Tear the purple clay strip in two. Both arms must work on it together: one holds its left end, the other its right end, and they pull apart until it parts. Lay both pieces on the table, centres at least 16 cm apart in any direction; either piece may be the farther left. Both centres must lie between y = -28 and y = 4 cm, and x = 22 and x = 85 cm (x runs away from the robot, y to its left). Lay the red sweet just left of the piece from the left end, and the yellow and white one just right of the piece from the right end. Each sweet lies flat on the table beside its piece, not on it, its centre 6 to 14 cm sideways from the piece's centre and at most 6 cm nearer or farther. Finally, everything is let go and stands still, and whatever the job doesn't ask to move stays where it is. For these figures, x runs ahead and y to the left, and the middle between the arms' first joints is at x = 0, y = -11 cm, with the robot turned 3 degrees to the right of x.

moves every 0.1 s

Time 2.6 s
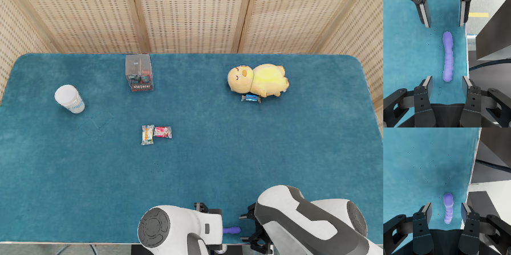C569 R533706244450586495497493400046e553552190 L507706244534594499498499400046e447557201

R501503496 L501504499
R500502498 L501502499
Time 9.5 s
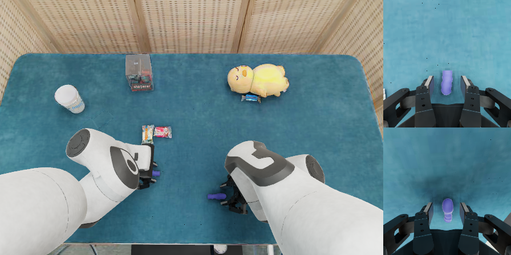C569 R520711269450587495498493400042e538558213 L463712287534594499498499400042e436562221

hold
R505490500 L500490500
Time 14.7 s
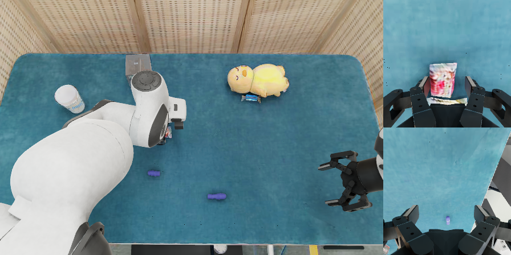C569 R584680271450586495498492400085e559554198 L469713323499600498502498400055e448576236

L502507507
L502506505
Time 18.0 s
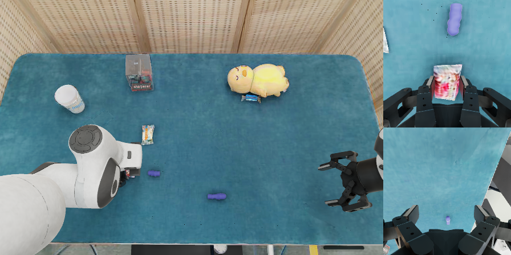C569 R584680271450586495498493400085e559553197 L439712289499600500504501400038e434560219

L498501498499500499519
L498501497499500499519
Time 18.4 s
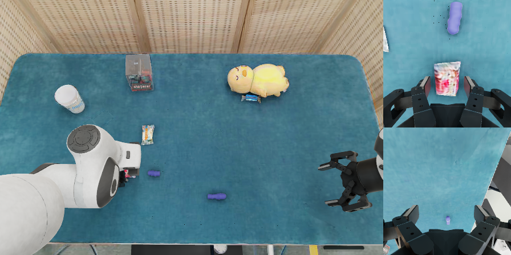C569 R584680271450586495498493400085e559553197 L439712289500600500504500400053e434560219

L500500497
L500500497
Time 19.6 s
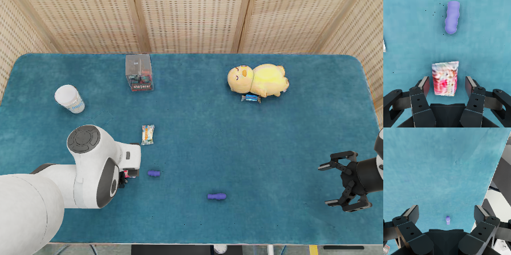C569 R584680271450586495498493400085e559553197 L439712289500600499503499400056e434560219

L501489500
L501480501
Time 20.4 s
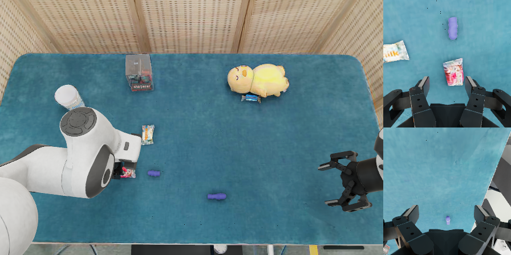C569 R584680271450586495498493400085e559553197 L442698294500600500483500401056e429556210

L511495523500536500500
L514499529500541500500
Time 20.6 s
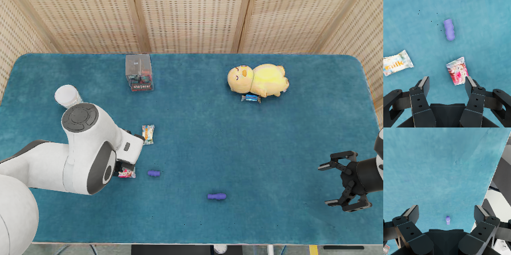C569 R584680271450586495498493400085e559553197 L443697295500600500470500405056e430556210

L516502537500544500500
L516506541499546500500
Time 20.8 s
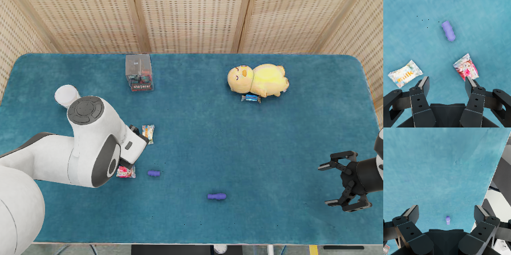C569 R584680271450586495498493400085e559553197 L446696300500600501443501418056e431557213

L516509544499547500500
L517510545499548500500
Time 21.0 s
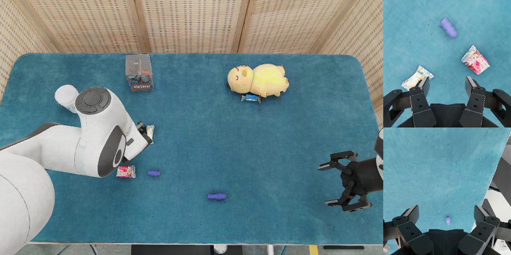C569 R584680271450586495498493400085e559553197 L448696305500600501425500434056e432559216

L516510544499546500500
L516510542499544500500
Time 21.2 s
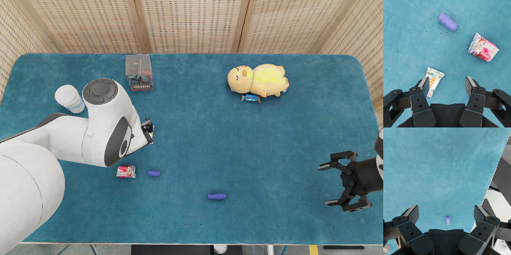C569 R584680271450586495498493400085e559553197 L451697311500600501411500454056e434561220

L513510536499538500500
L510510531499534500500
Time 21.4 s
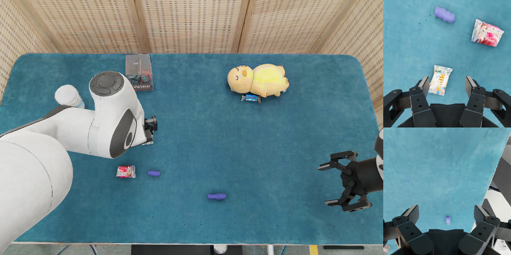C569 R584680271450586495498493400085e559553197 L453697314500600501405500469056e434563223

L508514526499527500500
L506517523499522500500
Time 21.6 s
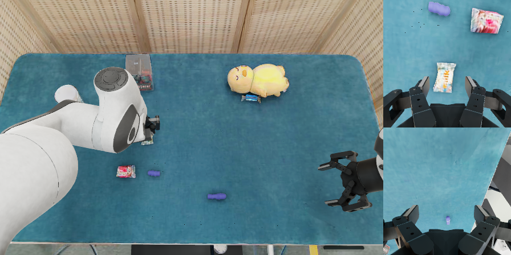C569 R584680271450586495498493400085e559553197 L455699318500600500401500487056e435565227

L504521519499514500500
L503524515500508500500
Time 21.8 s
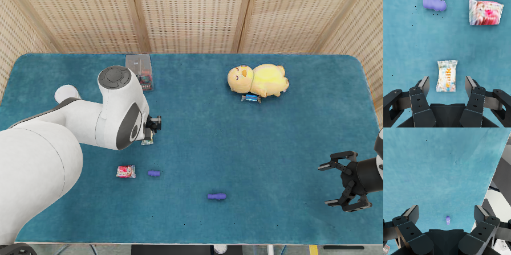C569 R584680271450586495498493400085e559553197 L455701319500600500400500494056e435567229

L502519512500504500500
L501513511
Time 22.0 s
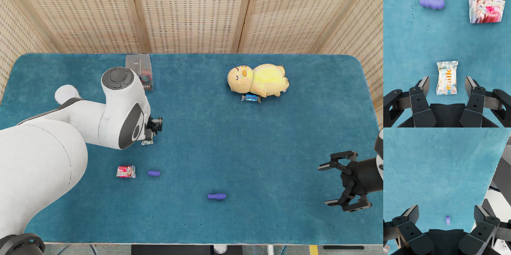C569 R584680271450586495498493400085e559553197 L455704320499600499400499496056e436568231

L501507511
L501504510
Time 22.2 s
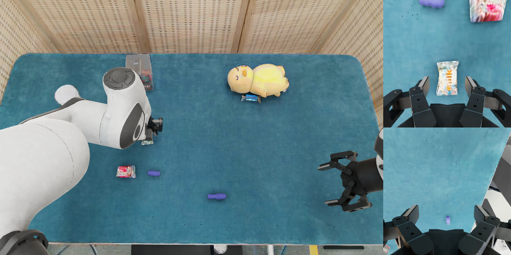C569 R584680271450586495498493400085e559553197 L456705320499600498400499497056e436569232

L501503509
L500503509
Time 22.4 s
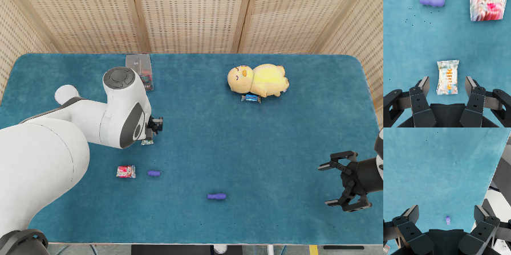C569 R584680271450586495498493400085e559553197 L456705320499600499400499497056e436569232

L500503508
L500503506
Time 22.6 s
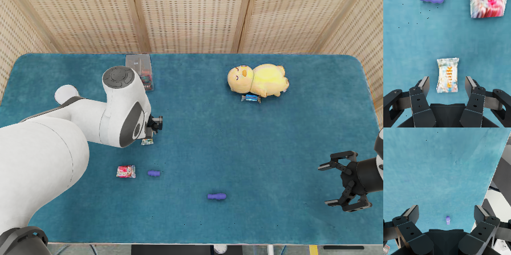C569 R584680271450586495498493400085e559553197 L456705321499600499400499497056e436569232

L500503504
L501502501
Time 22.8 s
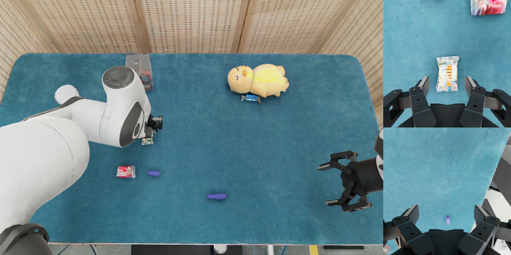C569 R584680271450586495498493400085e559553197 L455706322500600500400500497056e436570233

hold
hold
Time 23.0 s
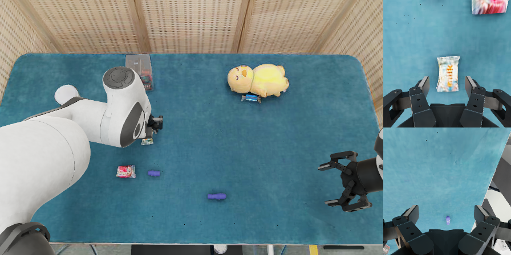C569 R584680271450586495498493400085e559553197 L456706322500600500400500497056e436570233

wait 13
L499508499
L499517498
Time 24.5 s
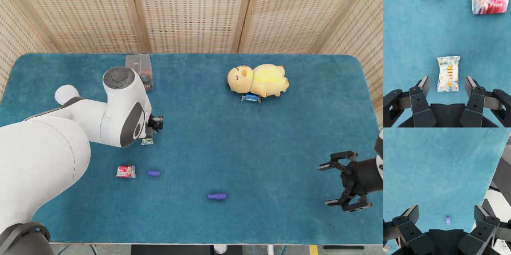C569 R584680271450586495498493400085e559553197 L456706322500600500400500497056e436570233

L499524498
L498530497
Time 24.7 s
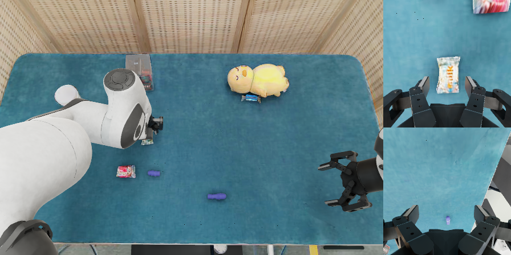C569 R584680271450586495498493400085e559553197 L456708322500600500400500497056e436571234

L499526497
L499519498
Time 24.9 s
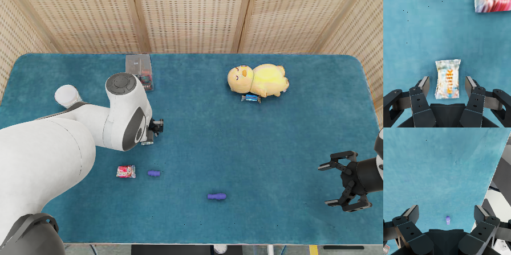C569 R584680271450586495498493400085e559553197 L455712322499600500400499497056e436572236

L500511499
L500506500
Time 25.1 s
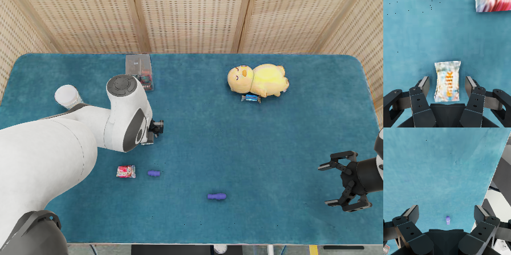C569 R584680271450586495498493400085e559553197 L455713321499600500400499497056e437573236

L500504501
L500504500
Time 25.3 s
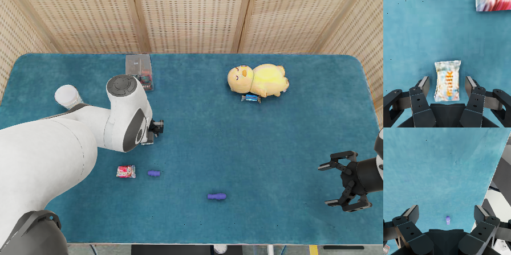C569 R584680271450586495498493400085e559553197 L455713322499600500400499497056e437573236

L500504500
L501504500
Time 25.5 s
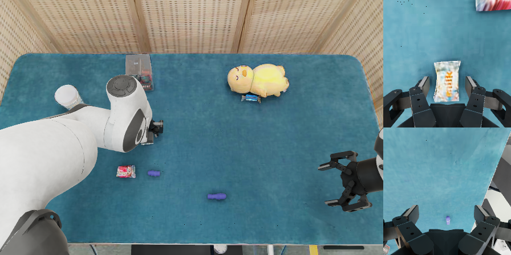C569 R584680271450586495498493400085e559553197 L455713322499600500400499497056e437573237

L501503500500500499460
L501501500500500499460
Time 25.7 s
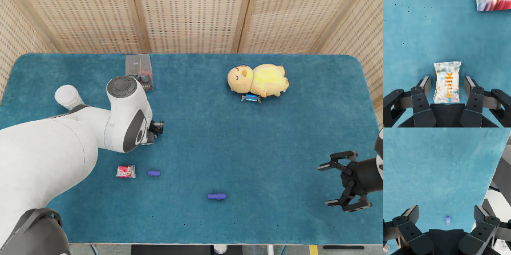C569 R584680271450586495498493400085e559553197 L455714322500600500400500497053e437573237

L501500500500500499460
L500499500500500500460
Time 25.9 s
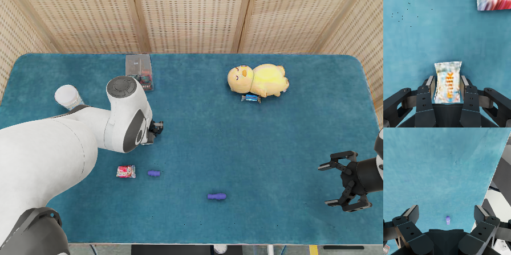C569 R584680271450586495498493400085e559553197 L455714322500600500400500497039e436573237

L500499500500500500461
L500499500500500500461
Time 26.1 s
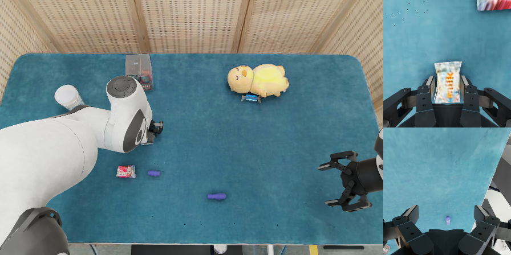C569 R584680271450586495498493400085e559553197 L455714322500600500400500497039e436573237

L500499500500500500461
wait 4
L501489500
L501479500
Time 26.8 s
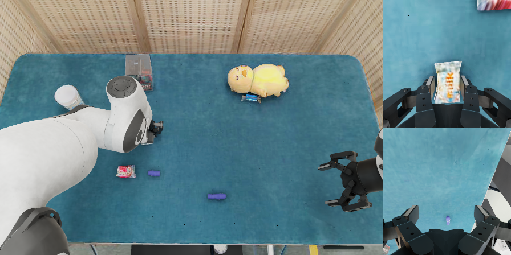C569 R584680271450586495498493400085e559553197 L455714322500600501400500497039e436573237

L509465495
L516453489
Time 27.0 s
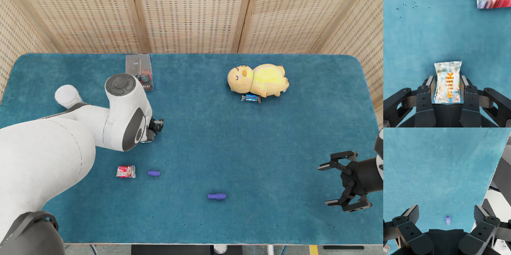C569 R584680271450586495498493400085e559553197 L456710323500600502400501497039e436572235

L535457474
L551466461
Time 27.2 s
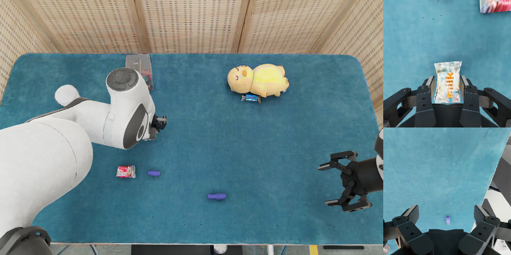C569 R584680271450586495498493400085e559553197 L461704322501600502400501498039e437569232

L566479447497498501490
L573489440497498502490
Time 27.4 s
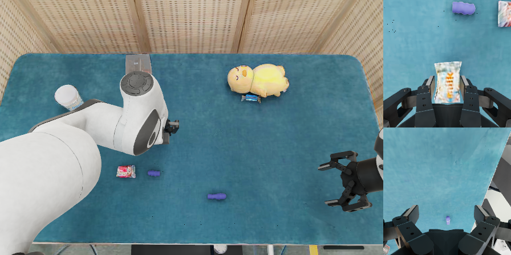C569 R584680271450586495498493400085e559553197 L469701318502600502400502498039e438567228

L575495438497498503490
L573496440498498503490
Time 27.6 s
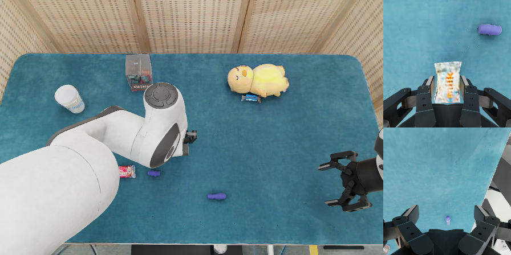C569 R584680271450586495498493400085e559553197 L483701309502600501400502499039e441566225

L571495443499497503490
L570494445500497503490
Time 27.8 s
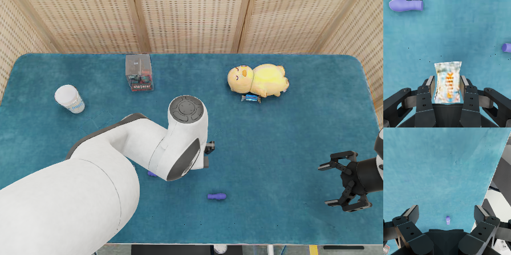C569 R584680271450586495498493400085e559553197 L499701298502600500400502499039e446565222

L569493447500497503490
L570494448500497503490
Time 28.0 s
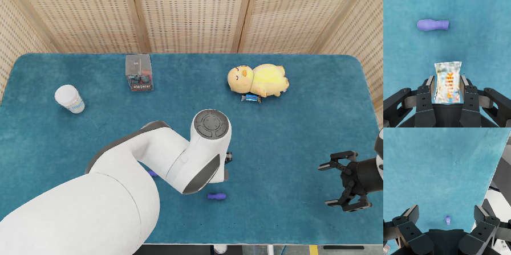C569 R584680271450586495498493400085e559553197 L510701290502600500400502499039e449565220

L568494452500497503490
L568495456500497503490
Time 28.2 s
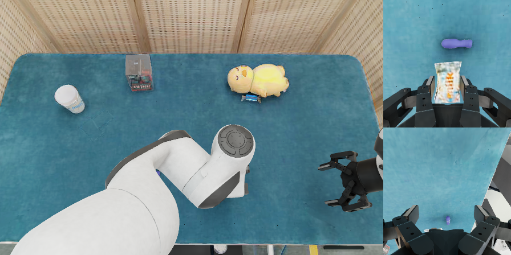C569 R584680271450586495498493400085e559553197 L522699281503600500400503499039e452565218

L557503466500497503490
L548513474500497503490
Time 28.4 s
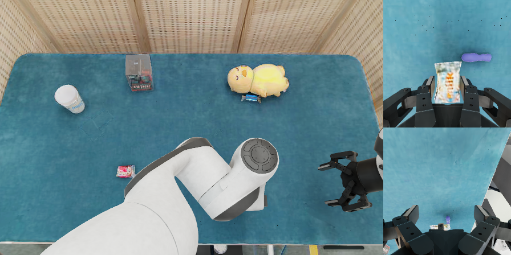C569 R584680271450586495498493400085e559553197 L529699276503600501400503499039e455566216

L531527485499497504490
L519538493499497504490
